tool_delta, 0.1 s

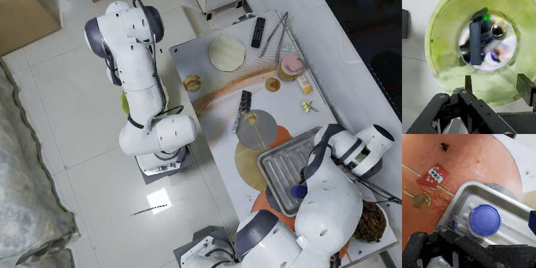R 410 1015 -1, -33 82 -47, -82 0 58, 88. L -316 1325 548, 0 98 -18, -59 14 80, 58. Camera 1194, 0 98 21, 100 0 0

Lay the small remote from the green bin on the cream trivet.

R500500500500500500499 L496499534500499500499
